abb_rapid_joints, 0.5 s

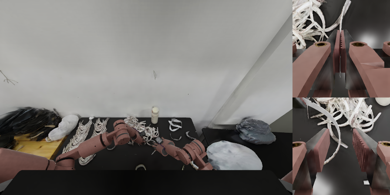R joints -103 112 67 -107 -21 60 -12, 383 -73 171, 55 25 -80, 61 -78 17, 29. L joints -103 -113 140 -84 2 78 -2, 394 12 157, 17 -36 -92, -90 -43 0, 1. Torso joints 270. Base. Camera 56 0 884, 75 0 -66, 0 -100 0
T_ROB_R: MoveAbsJ [-103.3,112.3,66.9,-107.0,-20.9,60.1,-11.6], vmax, fine, tool0;
T_ROB_R: g_MoveTo 28.9;
T_ROB_L: MoveAbsJ [-102.8,-113.4,139.8,-83.9,1.8,77.8,-2.2], vmax, fine, tool0;
T_ROB_L: g_MoveTo 0.9;
Set_torso [269.9];
Set_base [0.0,0.0,0.0];

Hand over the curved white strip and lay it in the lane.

T_ROB_R: MoveAbsJ [-107.8,105.9,71.3,-133.5,-10.5,78.9,-20.4], vmax, fine, tool0;
T_ROB_R: g_MoveTo 29.8;
T_ROB_L: g_MoveTo 0.0;
Set_base [0.0,0.1,0.0];
